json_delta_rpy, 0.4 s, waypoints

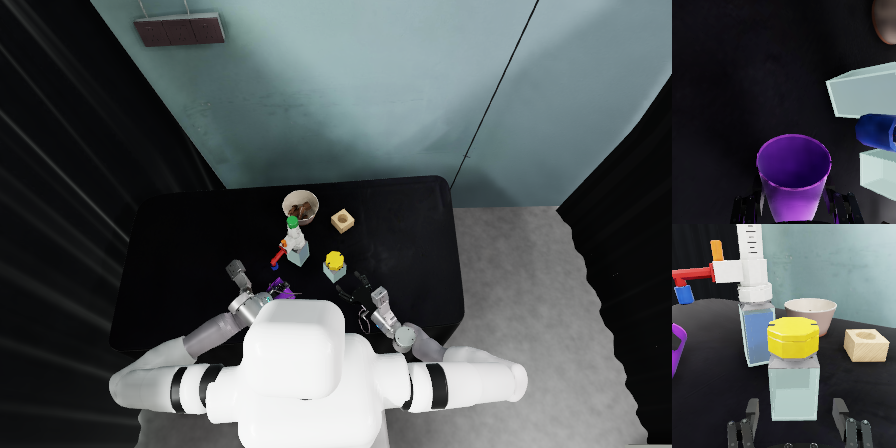R 373 -101 59, 77 63 -11, 63 -77 0, 71. L 334 124 70, 49 -20 -85, 55 -69 47, 56. Camera -96 -48 1296, 49 -1 -87, -1 -100 1

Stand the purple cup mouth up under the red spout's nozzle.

{"right": {"position": {"x": 0.2, "y": 0.0, "z": -0.2}, "grip": 0.99}, "left": {"position": {"x": 32.9, "y": -8.5, "z": 8.4}, "rotation": {"roll": 23.2, "pitch": -19.0, "yaw": -14.9}, "grip": 0.22}}
